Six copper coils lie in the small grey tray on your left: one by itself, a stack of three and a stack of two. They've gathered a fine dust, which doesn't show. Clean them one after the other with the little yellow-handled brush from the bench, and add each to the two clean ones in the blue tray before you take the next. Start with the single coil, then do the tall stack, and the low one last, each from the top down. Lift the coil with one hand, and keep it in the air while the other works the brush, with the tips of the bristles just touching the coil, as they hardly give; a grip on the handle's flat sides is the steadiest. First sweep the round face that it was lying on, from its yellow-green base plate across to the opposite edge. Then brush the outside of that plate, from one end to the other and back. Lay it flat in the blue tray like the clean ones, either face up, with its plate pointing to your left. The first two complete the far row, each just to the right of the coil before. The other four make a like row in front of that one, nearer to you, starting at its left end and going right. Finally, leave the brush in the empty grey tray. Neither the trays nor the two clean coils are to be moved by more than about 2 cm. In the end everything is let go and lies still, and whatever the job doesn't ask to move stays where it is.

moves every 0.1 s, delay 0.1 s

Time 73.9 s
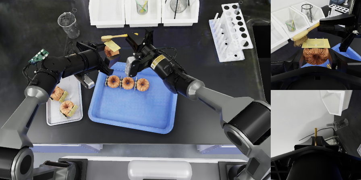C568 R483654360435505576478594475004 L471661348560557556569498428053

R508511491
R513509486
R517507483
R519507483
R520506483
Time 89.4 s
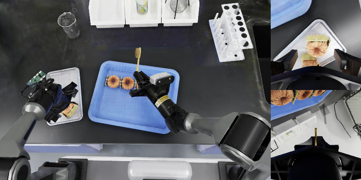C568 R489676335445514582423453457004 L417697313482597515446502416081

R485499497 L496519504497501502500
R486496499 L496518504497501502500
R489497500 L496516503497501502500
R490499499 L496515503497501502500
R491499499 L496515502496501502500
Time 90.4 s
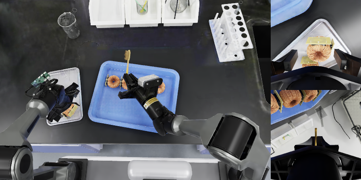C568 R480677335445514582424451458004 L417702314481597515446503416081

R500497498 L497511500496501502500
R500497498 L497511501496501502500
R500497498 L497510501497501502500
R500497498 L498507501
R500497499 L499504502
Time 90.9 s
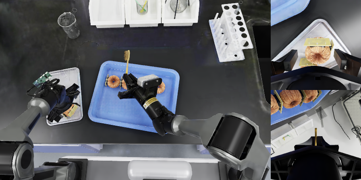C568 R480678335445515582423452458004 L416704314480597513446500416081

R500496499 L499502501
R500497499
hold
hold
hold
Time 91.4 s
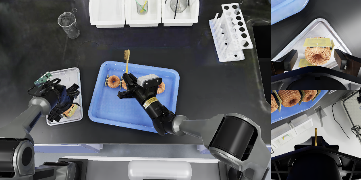C568 R480677335445515582424451457004 L416705314480597512446499416081

hold
L500499500500500500460
L500499500500500500460
L500499500500500500460
L500500500500500500460
L500500500500500500460
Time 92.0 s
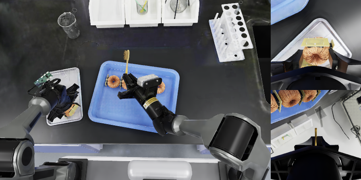C568 R480677335445515582424452457004 L416705314480597512446499416053

L500499500500500500460
L505481500502501497490
L510462500504502495490
L523452509509504489490
L533452516512504484490
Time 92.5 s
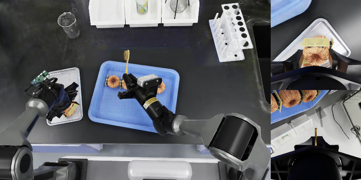C568 R480677335445515582424452457004 L417699315483597515445503417053

L542459524514505480490
L546462529516505479490
L547463533517505479490
L547461535518505478490
L549459538520505478490
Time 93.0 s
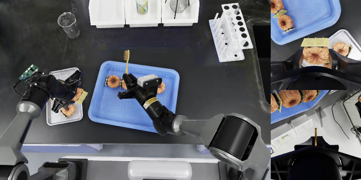C568 R480677335445515582424452457004 L432687323508596528444528422053

L550457540521505478490
L550455541521504477490
L549455542521504477490
L549454542521503477490
L549453542521502476490
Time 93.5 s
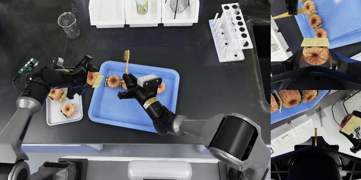C568 R480677335445515582424452457004 L451676335535583543449556435053

L548451542521502475490
L547449541521502475490
L532457531516499482490
L518466520511497488490
L508472512507496492490
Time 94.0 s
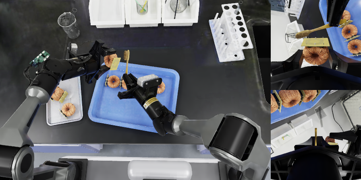C568 R480677335445515582424452457004 L467667347556563554461577450053

L505475509506497493490
L505475508506497493490
L505475507506497493490
L504479506505497494490
L503484503503498496490
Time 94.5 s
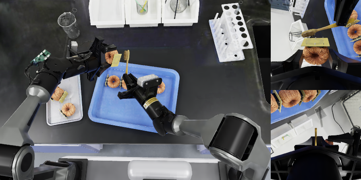C568 R480677335445515582424452457004 L468665349557559557465580452053

L502489501502499497490
L501493500
L500497499
hold
hold
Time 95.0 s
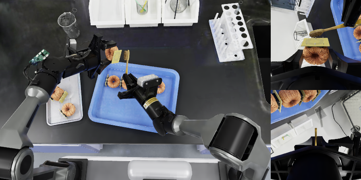C568 R480677335445515582424452457004 L469661350558556559468582453053

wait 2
R493494496
R486488492499501501498 L500502499
R484487491
R485488492
R489493496
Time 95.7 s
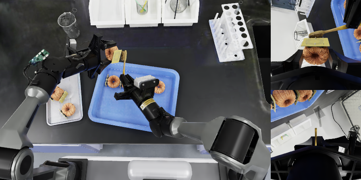C568 R477674333445515582424451458004 L469661350558556559468583453053

R493495499
R492496502
R490498505
R487499509
R485501513
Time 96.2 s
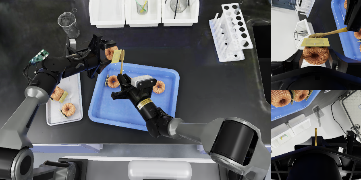C568 R475673333446515583424450459004 L469661350558556559468583454053

R483503515
R483503516
R484504516
R485504516
R487503514
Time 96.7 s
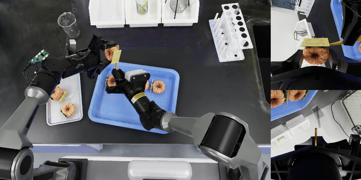C568 R470675339446515583424450459004 L469661350558556559468583454053

R488502513
R491500510
R493499508
R499501509
R504504510
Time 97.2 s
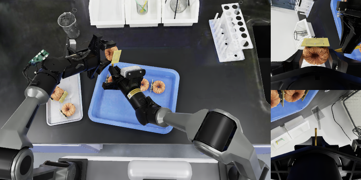C568 R467677343446515583424450459004 L469661350558556559468583454053

R515499516507498494498
R525493520512497488498
R529485521516496484498 L500500500487489488490
R528477520518496483498 L500500500474478475490
R522468517519496483498 L500500500464470465490
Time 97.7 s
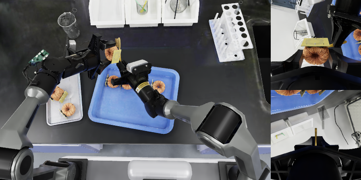C568 R475678350444515582420466451004 L469661350558556559476581447053

R517466514519496483498 L500500500461467462490
R514465511518496483498 L499499501460466462490
R512466510517496482498 L499499502460466461490
R512466510517496482498 L499499502460465461490
R511465510517497483498 L499499502460466461490
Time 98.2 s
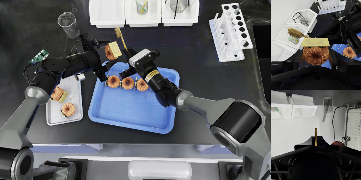C568 R481666355440509580420500440004 L470662348559557557544537418053

R507473508512498489498 L499499502473476473490
R506473508511499491498 L499500502485487486490
R506473508510499492498 L499500502495496495490
R507473509510499492498 L499500502498498498490
R506477507507500495498 L499500502
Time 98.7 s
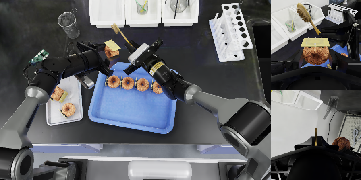C568 R483659357437507578426525438004 L471661348560557556568500427053

R506479507506500496498 L499500502
R505481506506500497498 L499500502
R505480507506500497498
R505480506506500498498
R505480506505501498498
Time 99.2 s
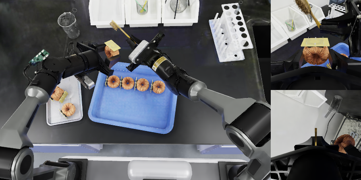C568 R485654359435507576431537438004 L471661348560557556569498428053

R506480506505501498498
R505482506505501498498
R505484506518501483498
R504487505531501467498
R503488504541501455498
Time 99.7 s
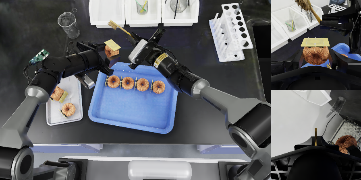C568 R485652359434507575440556443004 L471661348560557556569499428053

R503489504544501451498
R503488504530501467498
R503488504516501485498
R502488504505502498498
R503488504501502503498
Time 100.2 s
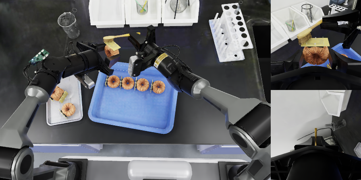C568 R485652359434508575483595475004 L471661348560557556569499428053

R503488504501502504498
R503488504500502505498
R503489504500502504498
R503492503499502503498
R502496502
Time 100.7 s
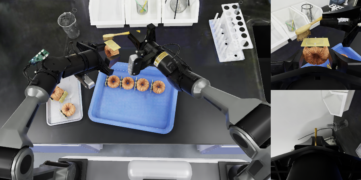C568 R486650360435506575482595477004 L471661348560557556569499428053

hold
R500502500
R500502500
hold
hold
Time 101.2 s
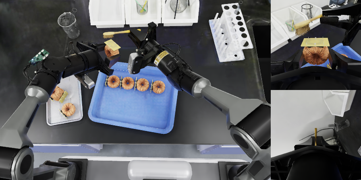C568 R486649360435506576480595476004 L471661348560557556569499428053

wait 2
R497507500
R494514501
R493518500
R491521498
R492518495
R494515494
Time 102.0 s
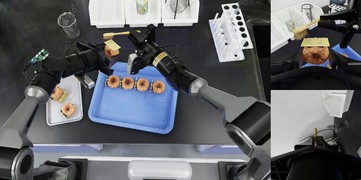C568 R485653361436506577479595476004 L471661348560557556569499428053

R500512490
R504509487
R509506483
R513503480
R515502479
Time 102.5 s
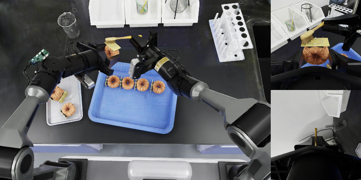C568 R487655359436505577479595475004 L471661348560557556569498428053

R516502480
R513504483
R509506486
R502509492
R497511497
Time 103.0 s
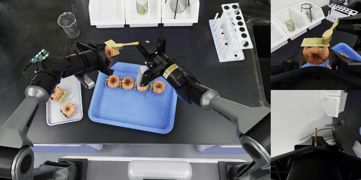C568 R493654352436505577479595476004 L471661348560557556569498428053

R490510505
R484511510
R480510514
R478510515
R479510515
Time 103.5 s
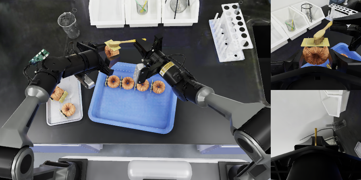C568 R490654355436504577478595477004 L471661348560557556569498428053

R480510514
R485509509
R488508504500499497498
R495491504500498497498
R500474506500498497498
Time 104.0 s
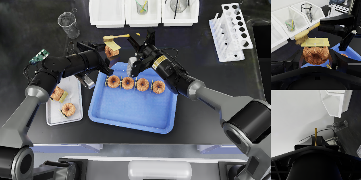C568 R485655361436504577478595476004 L471661348560557556569498428053

R502477505
R502484502
R500495499
R499501499
hold
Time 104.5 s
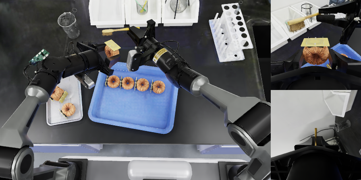C568 R485649363435506576480595476004 L471661348560557556569498428053

hold
R511492498 L500500500510509510490
R524483498 L500500500520517520490
R532479498 L500500500526523526490
R533485501496503506498 L500500500533528532490
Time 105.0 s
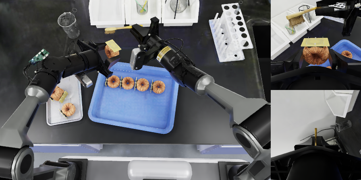C568 R489644363435505576480595477004 L471661348560557556560515422053

R531494503492505512498 L500500499538533538490
R530500505488507517498 L500500499543537542490
R531500506488508519498 L500500499544538543490
R533498506489509521498 L500500499545539544490
R534497506489510522498 L501500498544538544490
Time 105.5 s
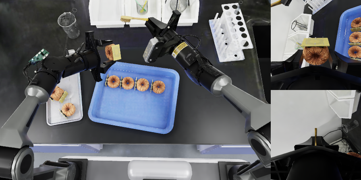C568 R502639364441502581462588470004 L469662350558557558497573432053

R534498505490510522498 L501500498544538544490
R535498505490509522498 L500500498544538544490
R535499504491509522498 L501501498545539545490
R535500504492509522498 L501502498545539545490
R535501503492509522498 L501502497545539545490
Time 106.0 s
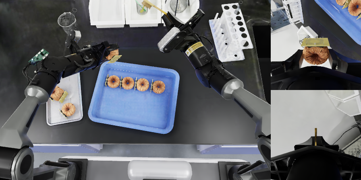C568 R515636366452498588437570467004 L469660351558555560435576493053

R536502503492509522498 L501502497545539545490
R537502502493509521498 L501503497545539544490
R536503501494509521498 L501503497544538544490
R536504500494509521498 L498512491528532534490
R536505499495509521498 L496520486512524524490
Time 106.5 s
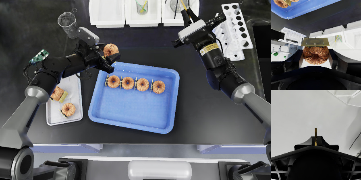C568 R531632366468493594413541473004 L470658352560553560429502570053

R537507498495509521498 L494527481499519518490
R537507498496510521498 L494532479495519517490
R537508497496510521498 L494533479494519517490
R537509496496509520498 L493533480494518517490
R525510498497506513498 L493532480494518517490
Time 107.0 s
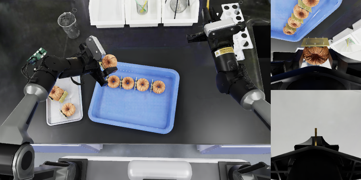C568 R547631364485490598402510486004 L469667344560567544453485587053

R512511500498503506498 L492533480493518517490
R502512502 L492533480493518517490
R499512502 L492533480493518517490
R499512503498500497498 L493534479493518517490
R498512503498500497498 L493534478493519517490
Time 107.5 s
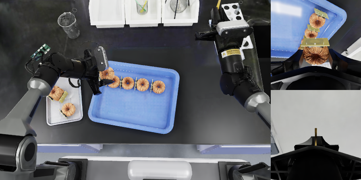C568 R552630364490489599401499490004 L465678337551582526477483596053

R498511503498500497498 L493534477493519517490
R498510503 L492534476493519517490
R498508502 L491535476492519517490
R498504501 L490536475492519517490
L490541476492517516490
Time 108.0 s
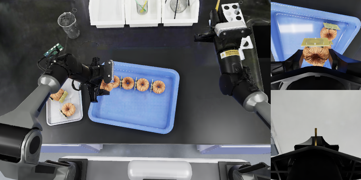C568 R552633364490491599400501490004 L463689330537592510503488599053

L491543479493515514490
L491541481493512511490
L492537486495508508490
L494532490497506506490
L495529491497504505490
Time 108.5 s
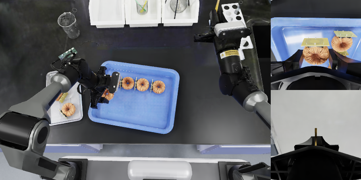C568 R552633364490491599400501490004 L462701325527596500517495598053

L494526490497504504490
L494521489497504504490
L495519490497504503490
L496518491496504503490
L497518492496504503490
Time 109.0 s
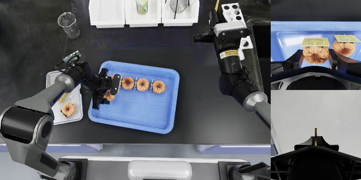C568 R551633364490491599401502490004 L462706326525597501518495598053

L497518492496503503490
L498517494497503503490
L498513494498503502490
L498510493498504502490
L497508492498504502490
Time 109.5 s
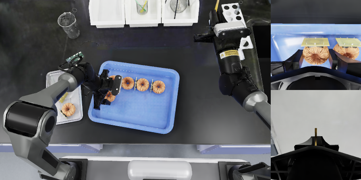C568 R551633364490491599401502490004 L462710327525597499518496598053

L497508492498503503490
L497508492498503503490
L497508491498503502490
L496507492498503502490
L496506493498502502490
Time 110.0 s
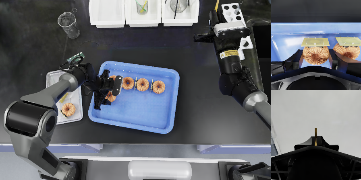C568 R551633364490491599401502490004 L462710327525597499519496598053

L496504494498502502490
L497504495
L497503495
L497503496
L497503496
